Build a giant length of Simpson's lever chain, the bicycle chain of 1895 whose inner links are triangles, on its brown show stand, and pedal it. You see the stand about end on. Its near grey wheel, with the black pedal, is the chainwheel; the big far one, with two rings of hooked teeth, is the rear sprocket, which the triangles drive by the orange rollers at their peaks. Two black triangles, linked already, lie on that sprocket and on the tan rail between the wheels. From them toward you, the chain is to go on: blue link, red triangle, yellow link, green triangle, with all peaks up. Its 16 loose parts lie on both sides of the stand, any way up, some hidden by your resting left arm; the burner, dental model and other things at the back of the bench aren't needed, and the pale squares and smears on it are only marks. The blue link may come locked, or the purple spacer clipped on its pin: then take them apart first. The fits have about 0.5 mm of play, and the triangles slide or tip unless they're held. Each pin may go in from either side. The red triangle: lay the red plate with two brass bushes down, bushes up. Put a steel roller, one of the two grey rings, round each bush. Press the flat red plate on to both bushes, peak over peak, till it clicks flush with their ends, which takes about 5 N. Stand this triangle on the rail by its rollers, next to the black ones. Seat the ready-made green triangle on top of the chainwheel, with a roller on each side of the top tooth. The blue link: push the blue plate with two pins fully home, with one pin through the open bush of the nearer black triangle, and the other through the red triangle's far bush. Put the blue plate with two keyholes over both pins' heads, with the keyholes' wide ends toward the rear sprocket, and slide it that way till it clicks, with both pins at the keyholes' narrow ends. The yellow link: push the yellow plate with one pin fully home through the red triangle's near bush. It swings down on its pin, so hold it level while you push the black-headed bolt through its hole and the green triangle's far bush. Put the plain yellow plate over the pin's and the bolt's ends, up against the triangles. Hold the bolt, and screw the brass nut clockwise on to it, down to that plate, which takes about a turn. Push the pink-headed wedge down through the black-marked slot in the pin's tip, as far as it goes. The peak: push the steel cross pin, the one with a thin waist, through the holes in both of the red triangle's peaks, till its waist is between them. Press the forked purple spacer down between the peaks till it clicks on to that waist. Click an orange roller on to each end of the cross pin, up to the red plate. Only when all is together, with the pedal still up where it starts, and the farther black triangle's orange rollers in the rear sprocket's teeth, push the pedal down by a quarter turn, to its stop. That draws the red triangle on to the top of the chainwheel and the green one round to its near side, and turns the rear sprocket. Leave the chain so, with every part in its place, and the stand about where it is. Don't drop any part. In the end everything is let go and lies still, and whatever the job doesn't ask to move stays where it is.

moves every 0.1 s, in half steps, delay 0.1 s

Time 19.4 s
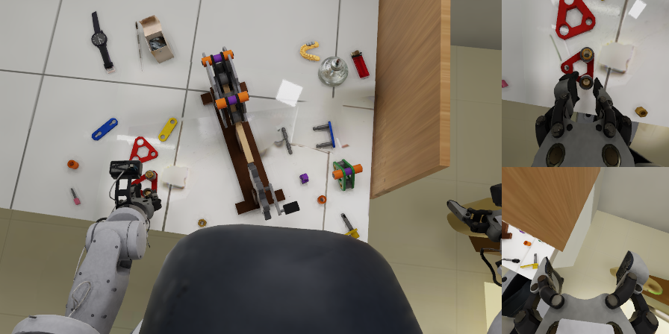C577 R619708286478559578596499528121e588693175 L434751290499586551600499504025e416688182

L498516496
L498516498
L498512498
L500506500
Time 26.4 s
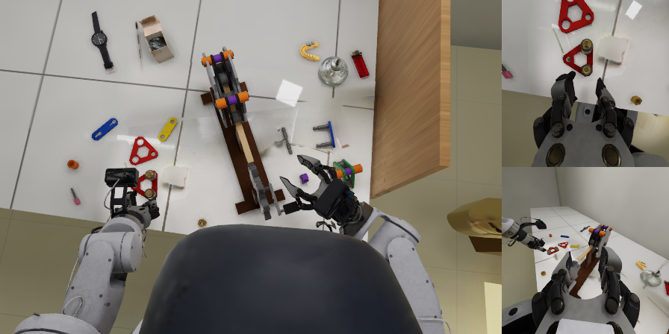C577 R517692298422496562562489578051e589695181 L434746284500586551600498504036e415684176

R487496513
R496498506
hold
hold
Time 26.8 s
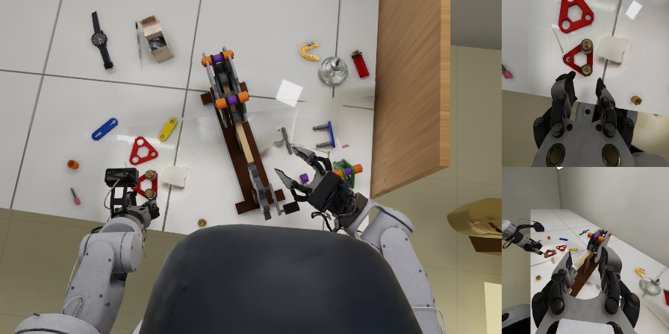C577 R516692300421495561561488578051e589696185 L434746284500586551600498504036e415684176

Re526490509
Re551478519
Re565470526
Re566466530
Re568460534
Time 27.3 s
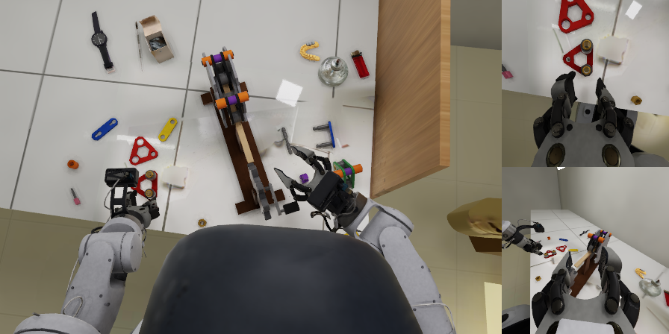C577 R515692300421494561561488578051e597692189 L434746284500586551600498504036e415684176

Re572454538
R504504500e572448542
R504506500e570444546
R506506500e567440550
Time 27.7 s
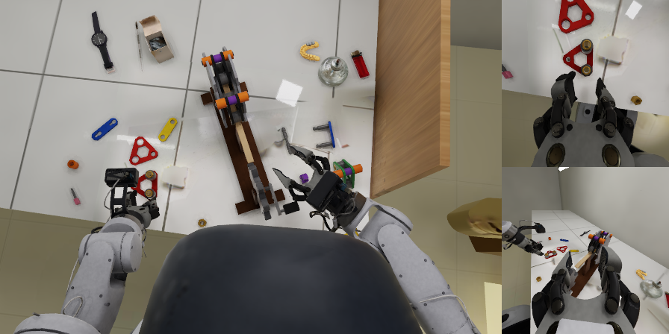C577 R514691300420494560560488579051e607686195 L434746284500586551600498504036e415684176

R508506500e563438552
R510506503e557434553
R512506503e553432557
R514508503e549430559
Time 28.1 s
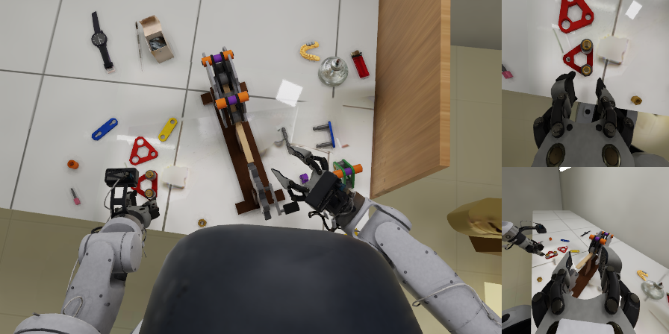C577 R514691299420494560560488579051e615677203 L434746284500586551600498504036e415684176

R514508503e543428558
R516508505e537428560
R516508505e534422566
R516508505e530414576
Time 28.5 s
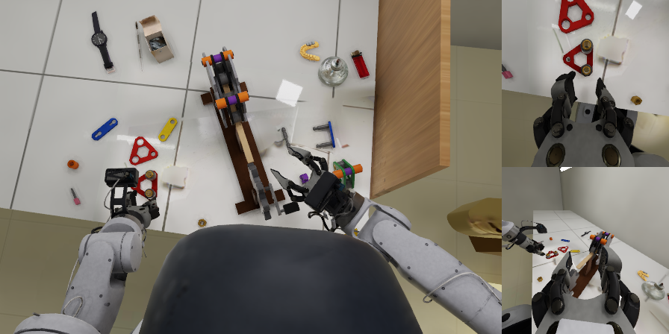C577 R513691299420494559560488579051e620670211 L434746284500586551600498504036e415684176

R516508505e525408584
R520508507500506496500e523396591
R526512507498508494500e519386599
R532514510498508494500e514376607
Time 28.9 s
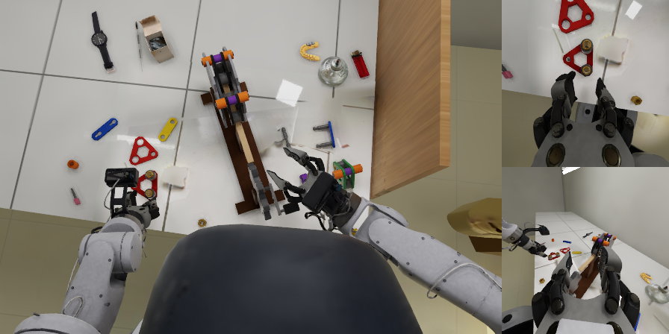C577 R511690298419493558558489581051e621664218 L434746284500586551600498504036e415684176

R535516512498510492500e508366615
R541518512500510492500e499356622
R547520515501512490500e491346628
R553524517501512488500e481338633
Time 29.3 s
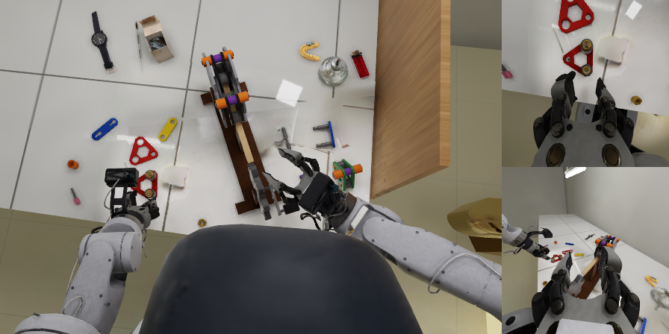C577 R508689297418490556557491582051e621659226 L434746284500586551600498504036e415684176

R561526521501514486500e470328639
R569530524501516482500e460322642
R575534526503516480500e448314643
R582536531503518476500e442316637
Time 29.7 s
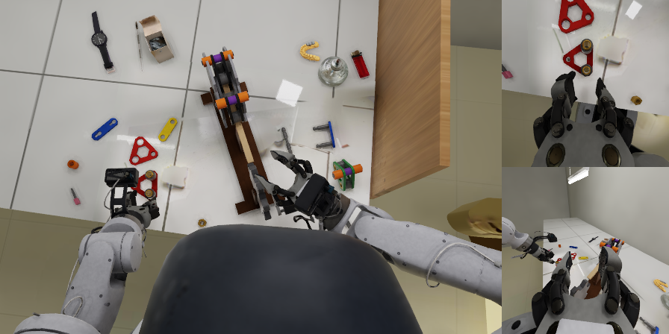C577 R504687296417487554555496583051e619654235 L434746284500586551600498504036e415684176

R590538535505520474500e447328617
R596540537506520470500e455342598
R602538542508522470500e464356578
R602536544510522470500e471374558
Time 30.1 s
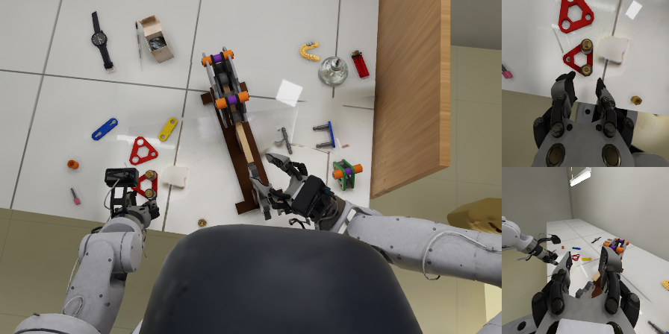C577 R503688294417487554554498584051e615646244 L434746284500586551600498504036e415684176

R600532544510522470500e480392541
R594526541509520474500
R584520537509518478500
R572516534507518484500e498452504
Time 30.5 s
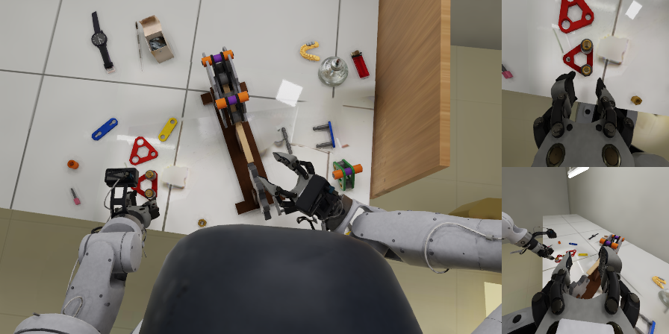C577 R507690296417492555555492583051e612638250 L434746284500586551600498504036e415684176

R564514530505518488500e496458508
R561514527505516486500
R564514530505518486500
R564514530505518486500
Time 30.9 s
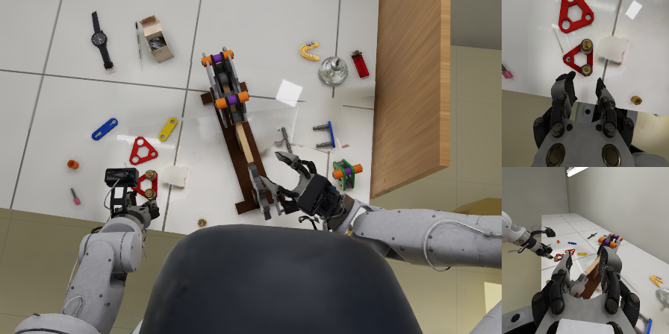C577 R510691298418493557558491581051e611635251 L434746284500586551600498504036e415684176

R547512519502512492500
R530512510500506494500
R518508505
R510504503
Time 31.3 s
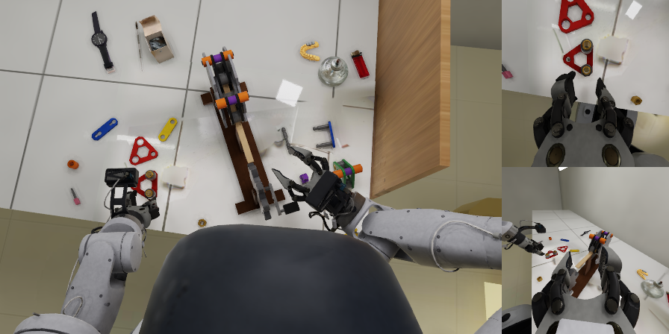C577 R515692300420495560560488579051e612633250 L434746284500586551600498504036e415684176

R506504500
hold
hold
hold
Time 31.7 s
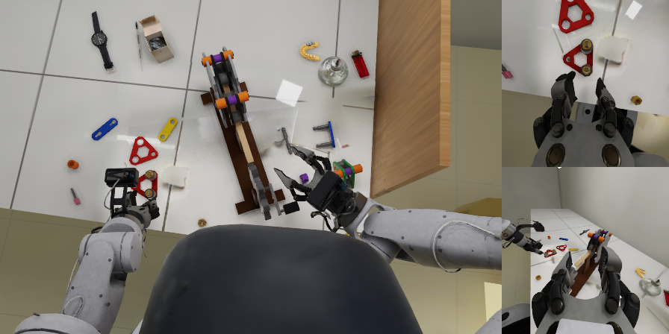C577 R515692300421495561561488578051e612632250 L434746284500586551600498504036e414685178

hold
L493500514494504500493
L488502529486506497493
L479498557480510497495
L474498571474514497500
L467496584474516501500
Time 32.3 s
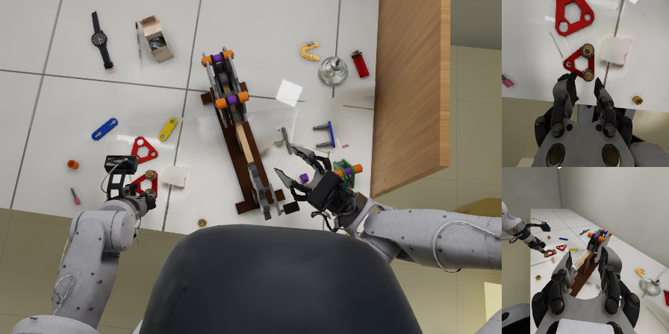C577 R515692300421495561561488578051e612632250 L431747291506593535600495496029e410689193

L467496588474514503500
L471498589474514507500e453490654
L473498587473514509500e431456660
L469498582473516513500
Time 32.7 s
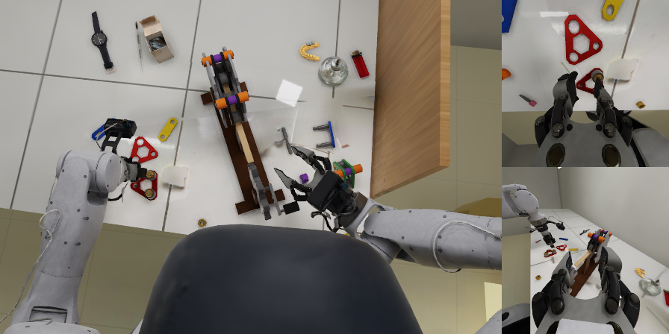C577 R515692300421495561561488578051e612632250 L426748307506599515599496487029e402688221

L468498578473514513500
L477498559481510509500
L480496543489506509500
L493500518494504504500
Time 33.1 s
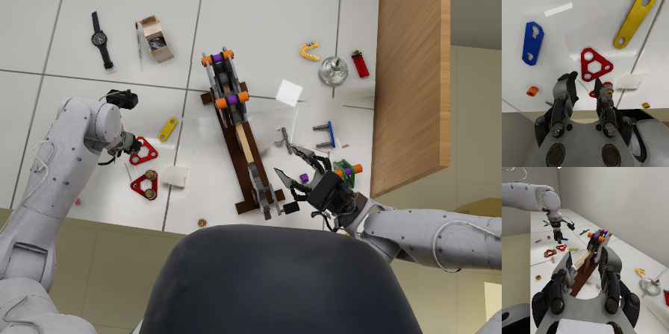C577 R515692300421495561561488578051e612632250 L422748319500600500598500480029e395678243

L498498508
hold
hold
hold
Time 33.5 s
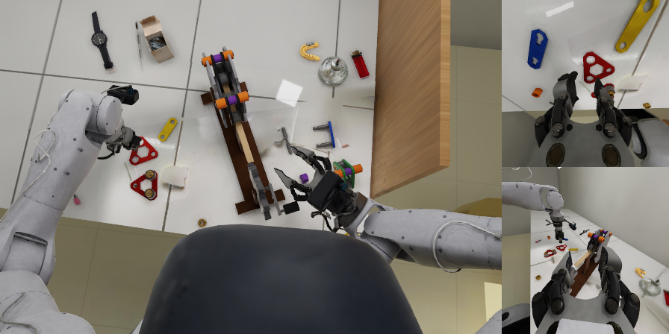C577 R515692300421495561561488578051e612632250 L421747320500600499598500479029e396677246

hold
L500516500
L500530500
L502538498
L502540496e494490508
L502534496e489484511
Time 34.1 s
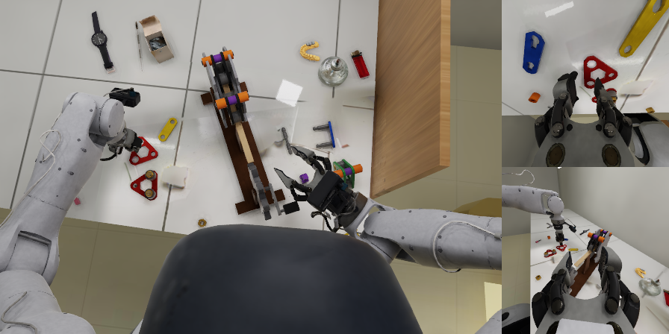C577 R515692300421495561561488578051e612632250 L422754320501600500598499479029e397677247

L494524498
L498514502
L502510500
L502506502e494490506
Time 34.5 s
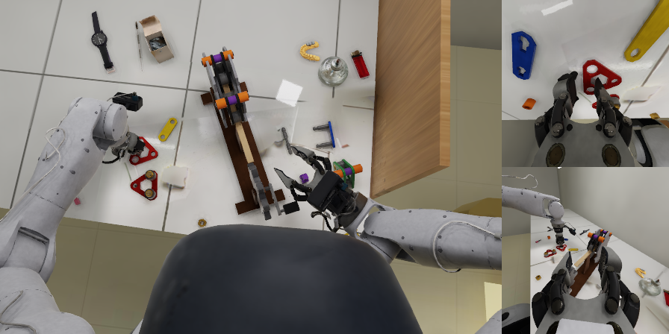C577 R515692300421495561561488578051e612632250 L421757319500600499598500479029e396676248

Le494490506
L498502500500500502493
L498502498500498500493
L500502498500500500486
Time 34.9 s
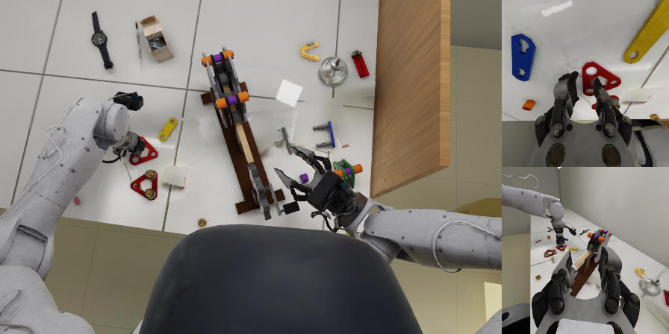C577 R515692300421495561561488578051e612632250 L421758320500600499598500479023e395675249

L500502498500500500486
L502502498500500500488
L502500500500500500491
L502500500500500500495
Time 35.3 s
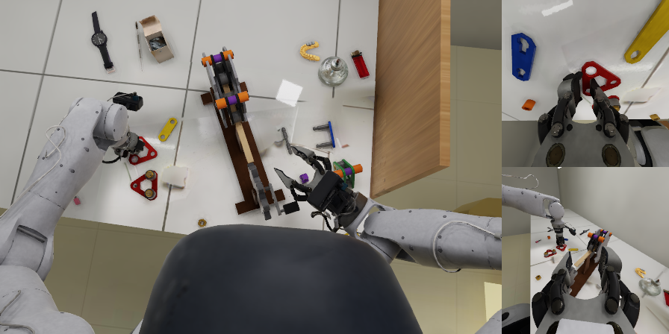C577 R515692300421495561561488578051e612632250 L421758320500600499598500479013e395675249

L502500500500500500495
L502500500500500500495
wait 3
L498482500500502500490
L496464502500506500490
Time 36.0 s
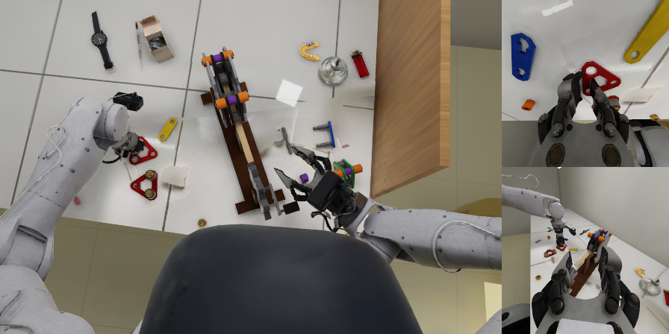C577 R515692300421495561561488578051e612632250 L422757319500600499598500478013e395674249

L489450509502512500490
L485446513502516500490
L485456511502528500490e471456514
L487466509502538500490e471454514
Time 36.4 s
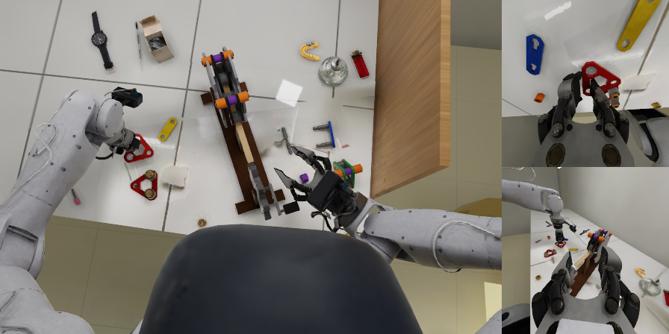C577 R515692300421495561561488578051e612632250 L421748320501600499594499465013e391670249

L488478499502548502490
L498486492500556500490
L505494486500558502490
L507496486502558502490
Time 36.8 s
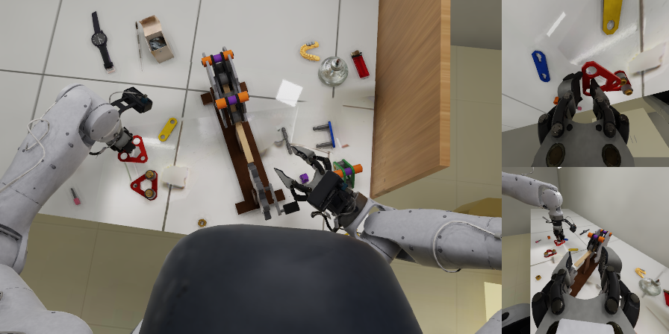C577 R515692300421495561561488578051e612632250 L420746318500600499573500432013e387664250

L509496482502560500490e482470503
L507496482500558500490e482468503
L505496482500558502490
L509498482502558500490
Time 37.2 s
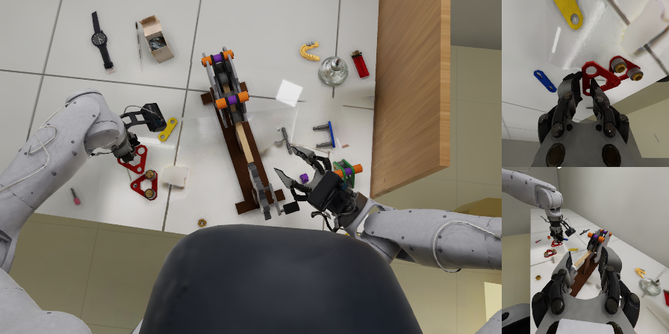C577 R515692300421495561561488578051e612632250 L423746314499600499537499407013e385661250

L509498482502558500490
L507498480500558502490
L511500481500558500490
L511498483500558500490e487462511
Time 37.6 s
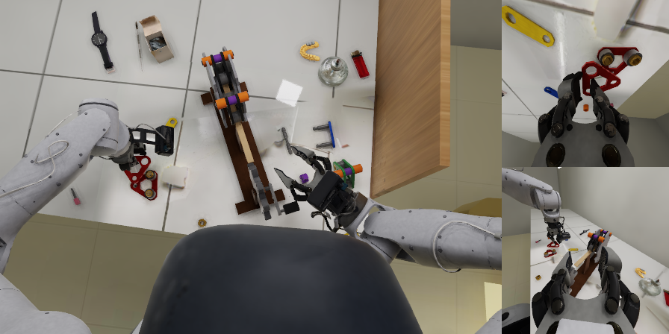C577 R515692300421495561561488578051e612632250 L426746310500600500493500400013e383657251

L509500480500558500490e486422535
L503496482502560502490
L499494482502560504490
L503494482500560504490
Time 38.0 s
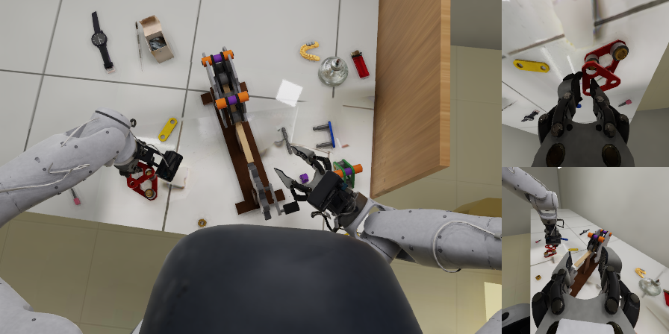C577 R515692300421495561561488578051e612632250 L429747306501600500452500412012e382646256

L505496484500560502490
L509496482500560502490
L511498479500560502490
L513498481500560500490e513460523
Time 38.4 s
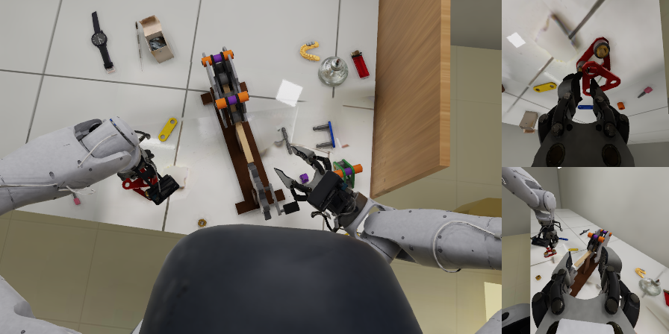C577 R515692300421495561561488578051e612632250 L431747302499600500419499442012e384637261

L513498481500560500490e519454527
L509498482500560502490
L509498482500554500490
L509498484502548500490
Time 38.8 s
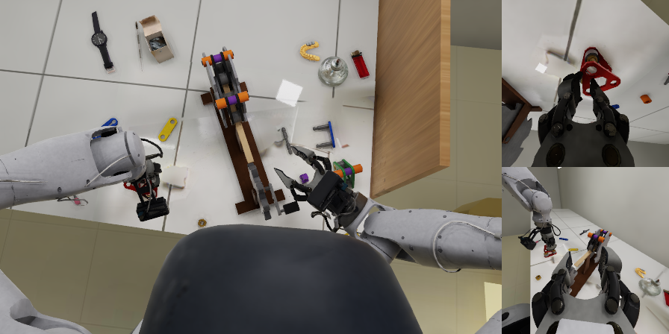C577 R515692300421495561561488578051e612632250 L435747298500600500402500481012e387631265

L505498490502534502490
L504498494500522502490e513482513
L502498500500510500490
hold
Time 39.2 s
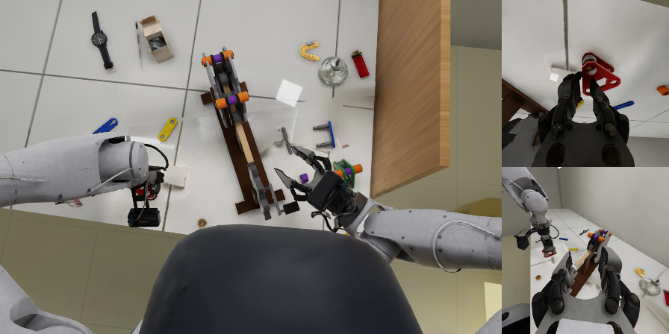C577 R515692300421495561561488578051e612632250 L436748296499600500400499499012e389628267

hold
L500496502
L500496502
hold
hold
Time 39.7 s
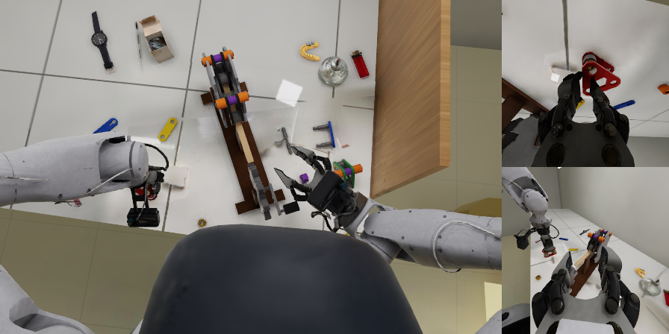C577 R515692300421495561561488578051e612632250 L436747296500600500400500499012e389628267

hold
L500506502500498500490
L502512502500496500490
L502512500
L502512500500498500490
L500512500
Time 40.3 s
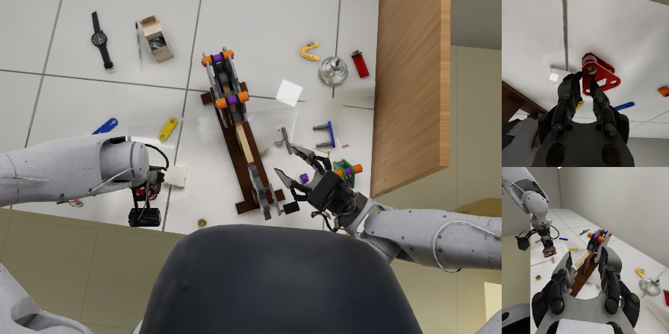C577 R515692300421495561561488578051e612632250 L436749296499600500400499497012e389629268

L502512500
L502510500e513498513
L502506500e511496511
hold
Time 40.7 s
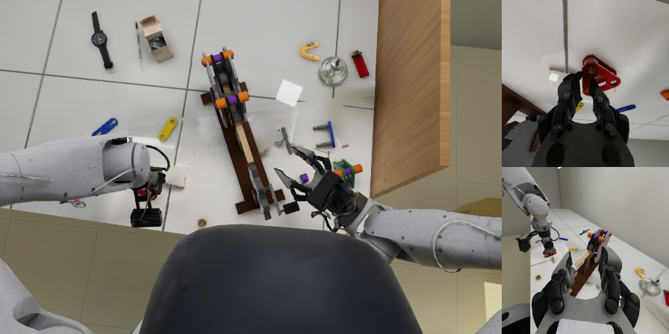C577 R515692300421495561561488578051e612632250 L436751296500600500400500496012e390629268

hold
hold
L498504502500498502490
L498508502
L500508500
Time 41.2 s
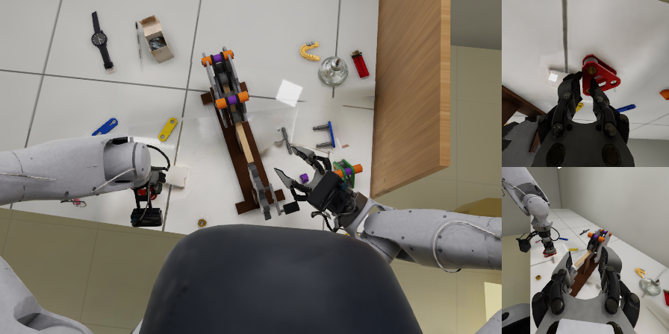C577 R515692300421495561561488578051e612632250 L436752296499600500400499496012e391629269

L502508498500502502490
L502506498
L502506498
L500506498
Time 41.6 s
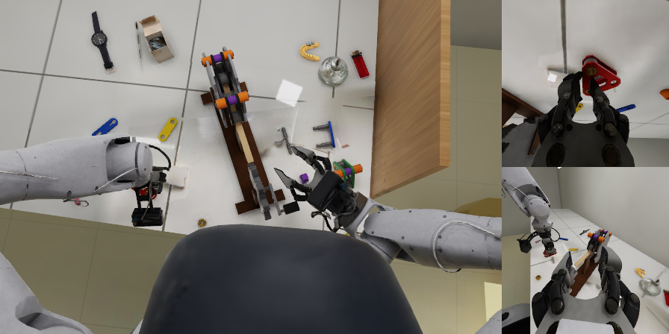C577 R515692300421495561561488578051e612632250 L436752296498600500400498496012e392630270

L500506498
L500506498
L500506498
L500506498
L500506498
L500506498
L500506498
L500506498
L500506498
L500506498
L500506498500500500514
L500506500500500500506
L500506500
hold
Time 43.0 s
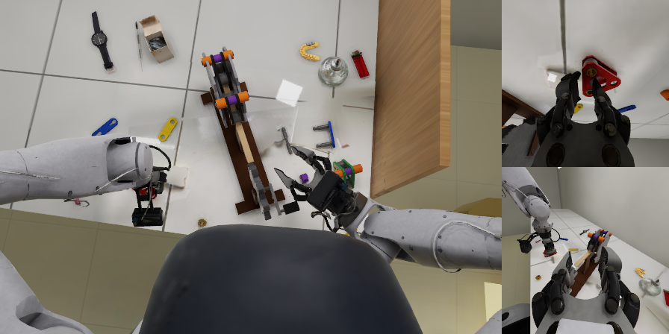C577 R515692300421495561561488578051e612632250 L436753297498600500400498496018e392630270

L500500500500500500488
L500500500500500500492
L500500500500500500489
L500500500500500500493
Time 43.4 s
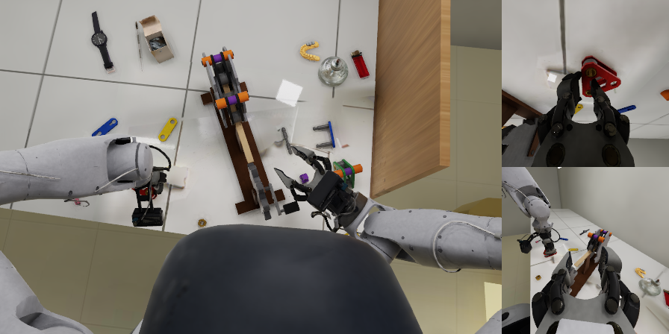C577 R515692300421495561561488578051e612632250 L436753296498600500400498496015e392630270

L500500500500500500493
L500500500500500500493
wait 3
L500496502494494496490
L500492504490488491490
